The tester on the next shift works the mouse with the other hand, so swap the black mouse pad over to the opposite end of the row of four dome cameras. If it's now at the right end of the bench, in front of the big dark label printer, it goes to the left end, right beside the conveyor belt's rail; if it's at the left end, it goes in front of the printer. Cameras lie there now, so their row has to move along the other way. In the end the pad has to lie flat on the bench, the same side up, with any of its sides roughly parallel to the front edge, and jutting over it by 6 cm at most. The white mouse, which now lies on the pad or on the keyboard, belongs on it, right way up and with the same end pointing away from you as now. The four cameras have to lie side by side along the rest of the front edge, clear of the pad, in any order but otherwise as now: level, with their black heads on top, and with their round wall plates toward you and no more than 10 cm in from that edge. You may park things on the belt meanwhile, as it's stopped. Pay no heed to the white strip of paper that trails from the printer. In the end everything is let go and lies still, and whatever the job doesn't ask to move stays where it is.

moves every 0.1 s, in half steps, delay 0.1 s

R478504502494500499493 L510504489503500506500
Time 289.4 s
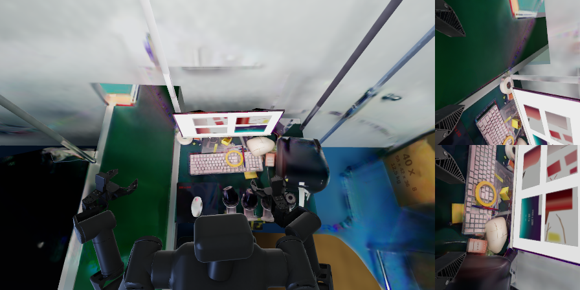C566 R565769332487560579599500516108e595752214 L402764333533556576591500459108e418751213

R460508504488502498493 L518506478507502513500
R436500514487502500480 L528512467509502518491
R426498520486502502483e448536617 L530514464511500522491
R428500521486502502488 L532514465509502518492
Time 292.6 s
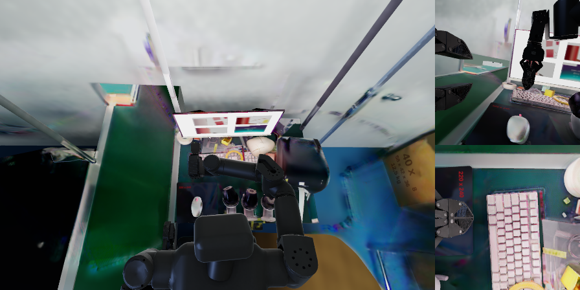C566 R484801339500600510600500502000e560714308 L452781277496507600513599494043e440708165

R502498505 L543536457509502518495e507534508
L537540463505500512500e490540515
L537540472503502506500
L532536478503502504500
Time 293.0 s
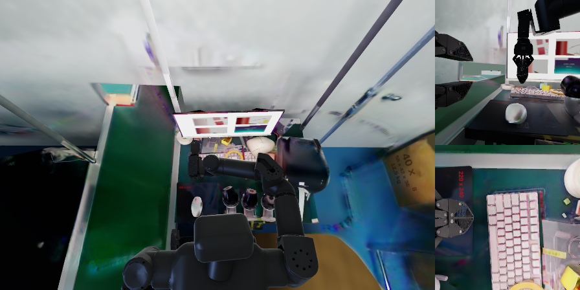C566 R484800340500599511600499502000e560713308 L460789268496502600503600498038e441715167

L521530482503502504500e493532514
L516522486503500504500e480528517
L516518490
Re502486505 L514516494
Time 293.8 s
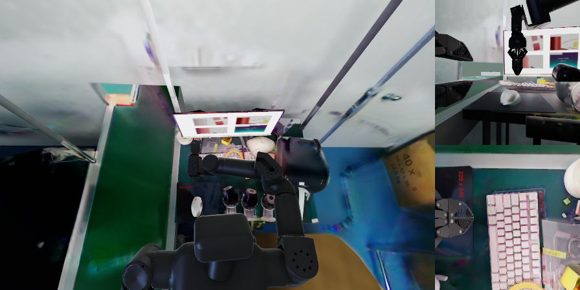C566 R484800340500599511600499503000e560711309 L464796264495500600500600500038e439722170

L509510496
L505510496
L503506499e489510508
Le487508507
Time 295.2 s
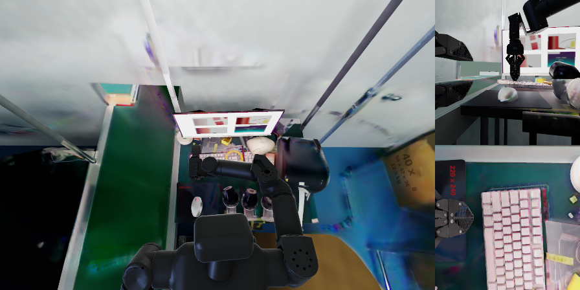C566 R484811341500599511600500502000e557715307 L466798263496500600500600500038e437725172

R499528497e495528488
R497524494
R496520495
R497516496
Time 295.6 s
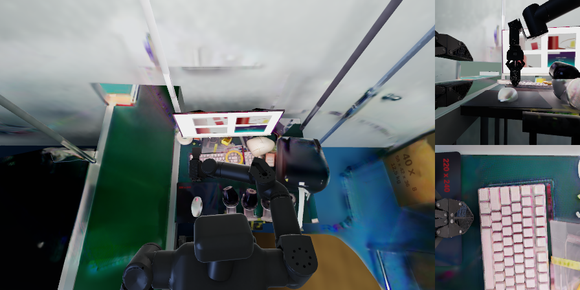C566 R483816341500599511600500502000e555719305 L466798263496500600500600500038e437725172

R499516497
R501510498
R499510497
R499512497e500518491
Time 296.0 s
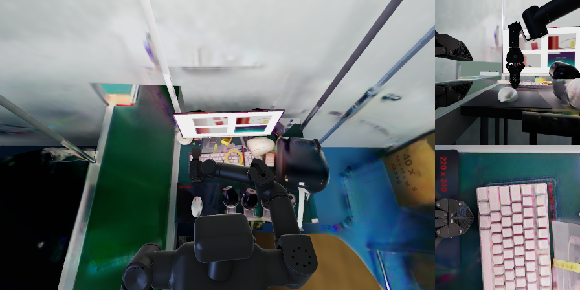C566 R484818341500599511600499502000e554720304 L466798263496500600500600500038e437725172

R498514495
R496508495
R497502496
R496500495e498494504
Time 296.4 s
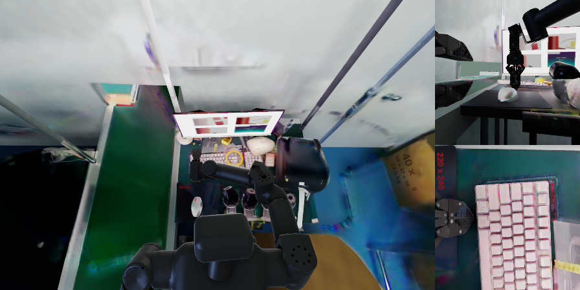C566 R484819341500599511600499502000e554723303 L466798263496500600500600500038e437725172

Re500490504
hold
hold
hold
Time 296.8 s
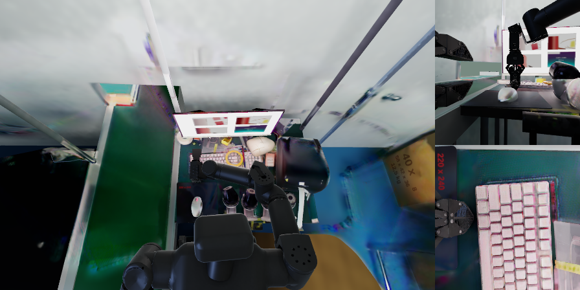C566 R483819340500599511600500502000e554723303 L466798263496500600500600500038e437725172

Re500490504
Re500490504
Re500490504
R500502500
R500504500
hold
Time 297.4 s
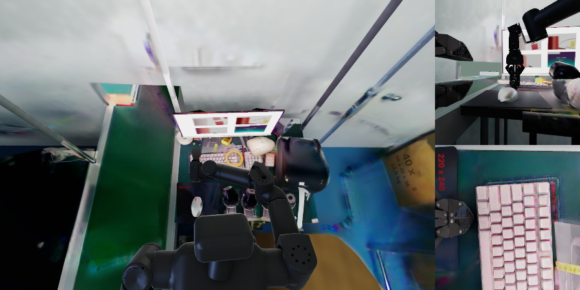C566 R483820340500599511600500502000e554724302 L466798263496500600500600500038e437725172

hold
hold
Re500492504
Re500492504
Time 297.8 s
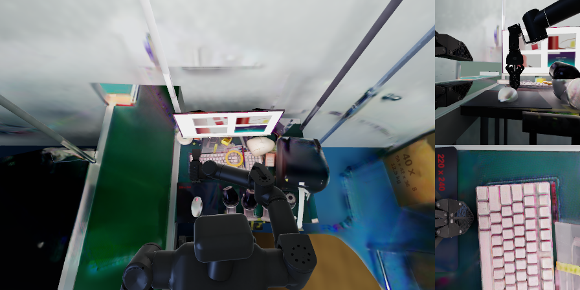C566 R483820340500599511600500502000e554725302 L466798263496500600500600500038e437725172

Re500492504
hold
R500504500
hold
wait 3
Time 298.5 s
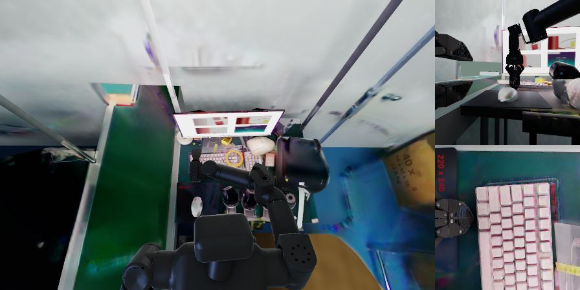C566 R483820340500599511600500502000e554725302 L466798263496500600500600500038e437725172

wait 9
R503504499
R503506499
R503506499
R503506499
R503506499
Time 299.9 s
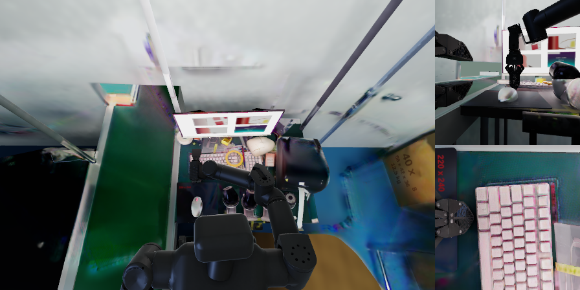C566 R483820340500599511600500502000e554726301 L466798263496500600500600500038e437725172

R503506499
R503506499
R504506497
R504506497
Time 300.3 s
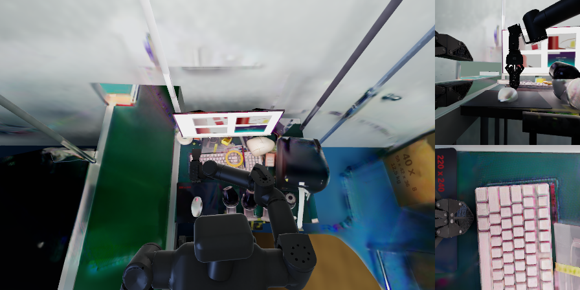C566 R483820341499599511600500502000e554726301 L466798263496500600500600500038e437725172

R504506497
R504506497
R504506497
R504506497
R504506497
R504506497
R504504493
R503500486
R505502478
R503502477
R505502478
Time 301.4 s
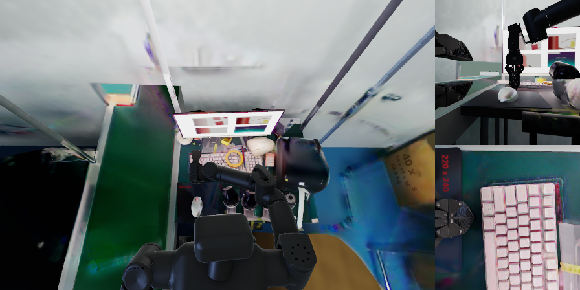C566 R483820337500599511600500502000e556727301 L466798263496500600500600500038e437725172

R503502477
R505502478
R503502477
R504502475
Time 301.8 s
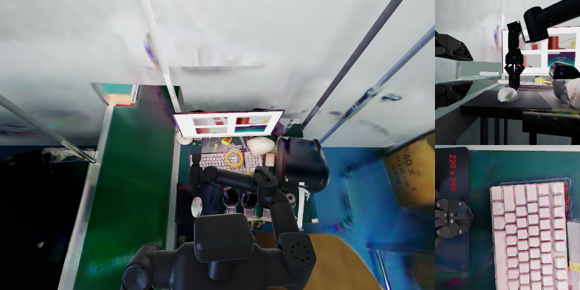C566 R484820333500599511600500502000e558729300 L466798263496500600500600500038e437725172

R503502472
R504502475e514496503
R504502475e513494505
R505502478
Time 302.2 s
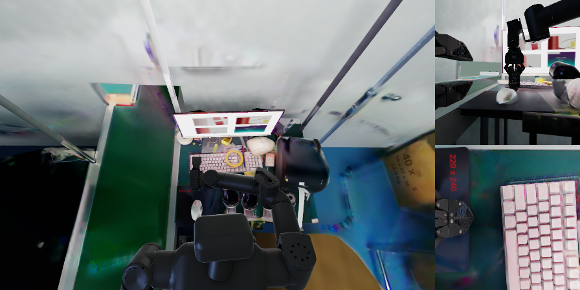C566 R484820329500599511600500502000e560730300 L466798263496500600500600500038e437725172

R504502475
R503490486
R502478496
R501468507
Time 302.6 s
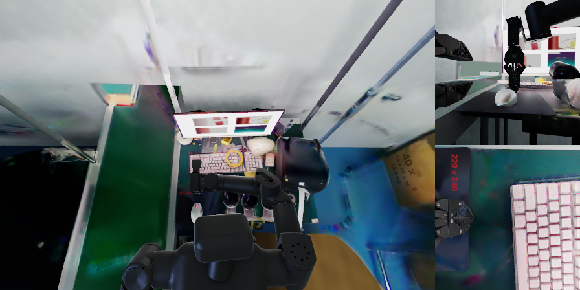C566 R484819325501599510600499503000e562729300 L466798263496500600500600500038e437725172

R500464513
R499476511e506478514
R498488508e503482511
R501496507
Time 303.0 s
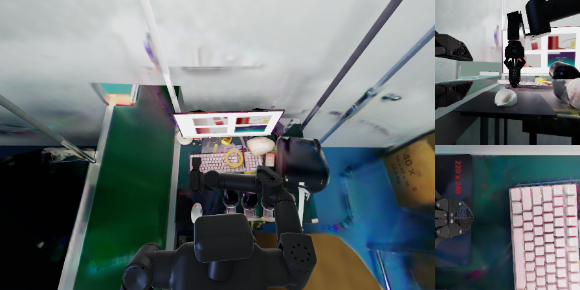C566 R484814327500599510600499502000e563727301 L466798263496500600500600500038e437725172

hold
hold
R499474502
R499452502
R500420504
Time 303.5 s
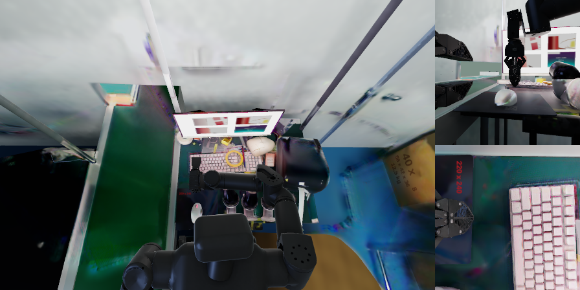C566 R484810326501600510600499503000e564724303 L466798263496500600500600500038e437725172

R499398506
R501386507503498504514e523438530
R506382505503498504505e525430529
R546404499503498499506
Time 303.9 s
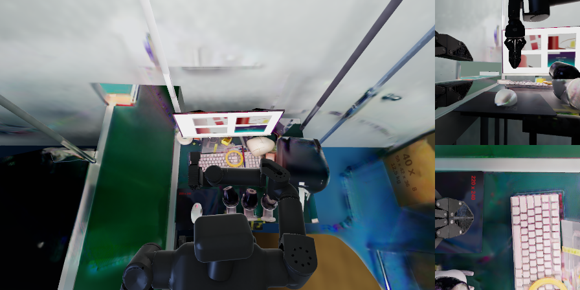C566 R485789326500600510600500503005e570717306 L466798263496500600500600500038e437725172

R573428486
R582464482502500501508
R573486482502500501507e577462495
R571498481500500500505e571456494
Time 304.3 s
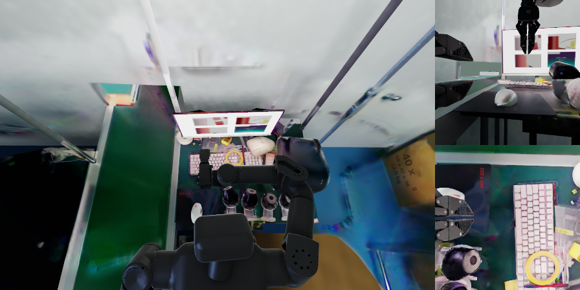C566 R498780322499600510600500504008e581711307 L466798263496500600500600500038e437725172

R549498492
R548498489500500500507
R559498481500498500507e558468485
R575500483500498500505e567458481
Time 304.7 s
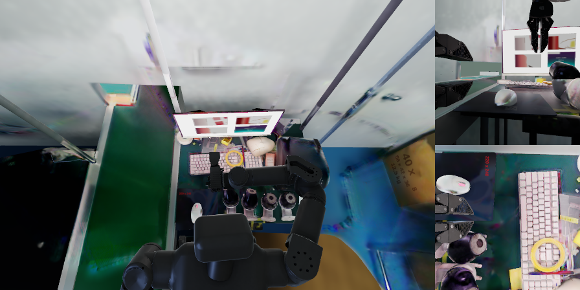C566 R510780318499600509600501505016e593705305 L466798263496500600500600500038e437725172

R548498491
R548498489501500498508
R559498481500498500507e551470475
R574500480498500499505e562464467
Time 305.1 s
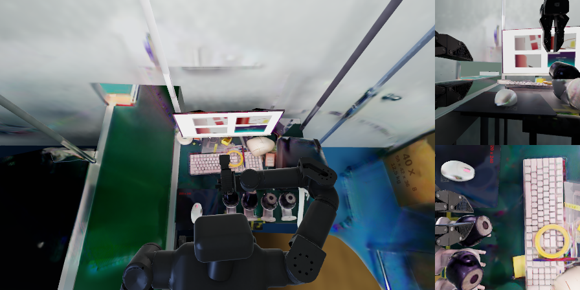C566 R521780315499600509600501506022e603700301 L466798263496500600500600500038e437725172

R548498489
R547498488500500500508
R559498481500498500508
R574500480501500498506
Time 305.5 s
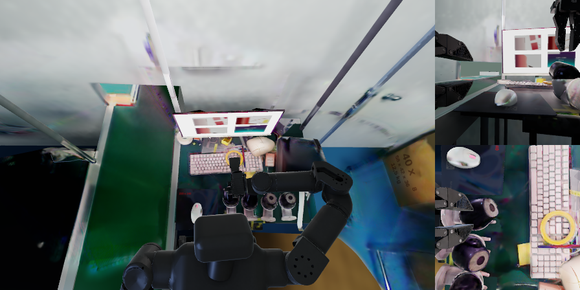C566 R533780312499600509600500506029e613695294 L466798263496500600500600500038e437725172

R545500487e534478470
R545500487500500500507e535476467
R560498484500498500507
R574498480500500500505
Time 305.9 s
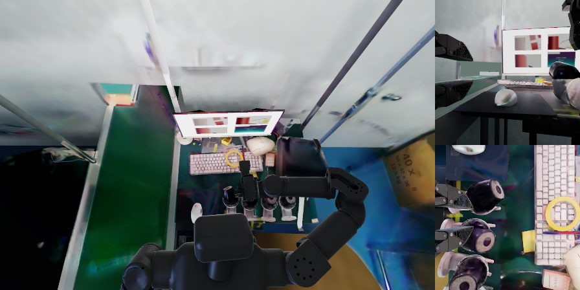C566 R544780309499600509600500507036e622692286 L466798263496500600500600500038e437725172

R545498487
R545498487500500500507
R558498483500498500507
R574500480498500499505
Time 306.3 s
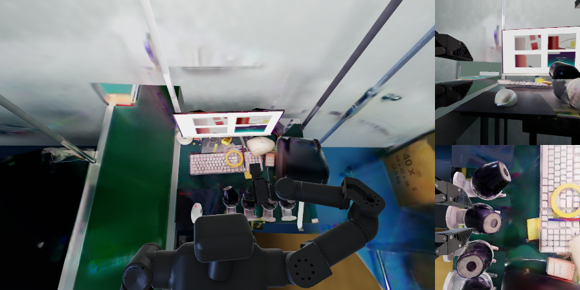C566 R555780305499600509600500508042e630691275 L466798263496500600500600500038e437725172

R545500487
R544500489500502500508
R558498483502500501508
R572498479500500500506
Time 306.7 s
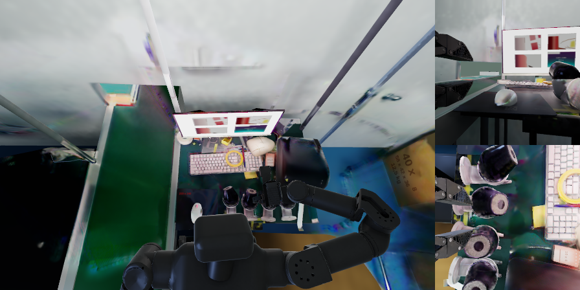C566 R566780302499600508600500509049e636690263 L466798263496500600500600500038e437725172

R545498487
R545500492500502500507
R559500486500500500507
R575498483501500498505
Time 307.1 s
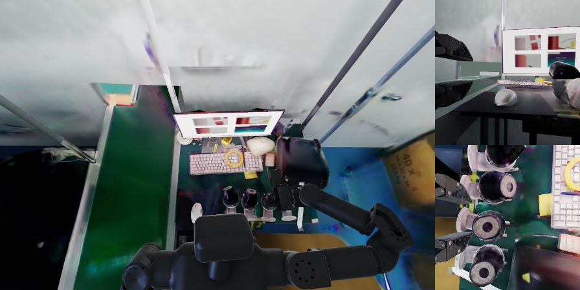C566 R577780298499600507600500510055e639690250 L466798263496500600500600500038e437725172

R548498491
R545498492502502501507
R558498488502500501507
R575498485501502498505
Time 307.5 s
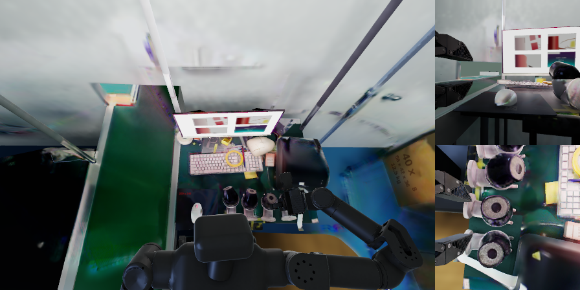C566 R588780294499600507599500511061e640690239 L466798263496500600500600500038e437725172

R547496493
R539508494500502500506
R542516493502500501506
R546518490501502498505e499488472
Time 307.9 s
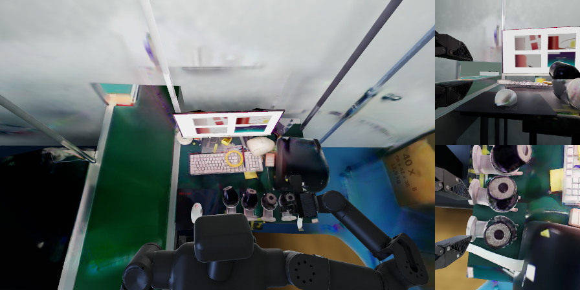C566 R597782293499600507599500511067e640690231 L466798263496500600500600500038e437725172

R535516489e499486481
R528512490
R517514493
R507516499
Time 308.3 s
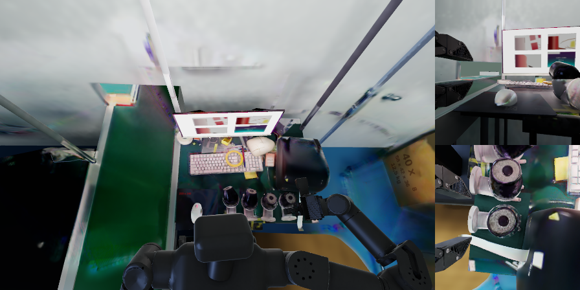C566 R603785291499600508599500511068e640689228 L466798263496500600500600500038e437725172

R504518497
R504516497
R504514497
R503514499
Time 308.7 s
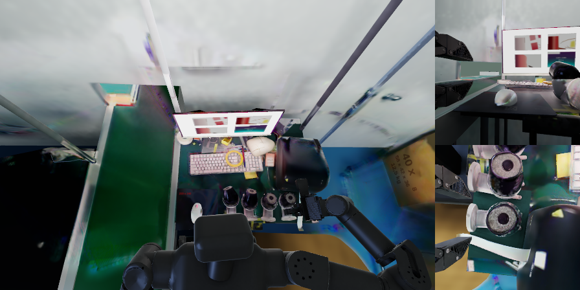C566 R603788291499600507599500510068e640689228 L466798263496500600500600500038e437725172

R501514498
R501510498
R501504498
hold
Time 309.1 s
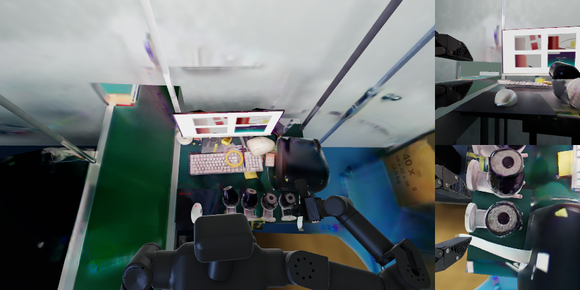C566 R603790291499600507599500510068e640689229 L466798263496500600500600500038e437725173

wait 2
L500520500
L502540501
R500520504502504501500 L501560503
R500538509504508502500 L501570503e507556538
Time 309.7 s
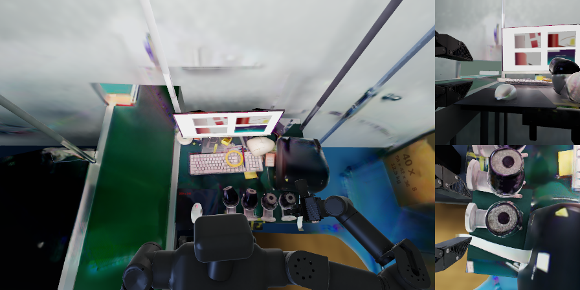C566 R603791292499600509600500509068e640689229 L466805263496500600501600500038e438730175

R497538501502508501500 L500560504e501550537
R498548499500508500500 L504548513501502503493
R497564501500508500500 L503546520499502502493
R496568498500508500500 L501544523500500500494
